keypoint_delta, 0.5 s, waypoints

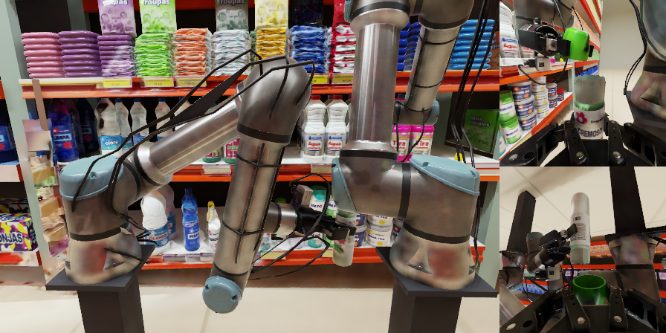R 283 232 735, -43 23 -87, 90 2 -44, 54. L 251 354 707, 92 27 28, 29 1 -96, 48. Camera 866, 0 25 97, 100 2 0

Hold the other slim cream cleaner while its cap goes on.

R459542475547432467477429507 L500500500489499538512500462
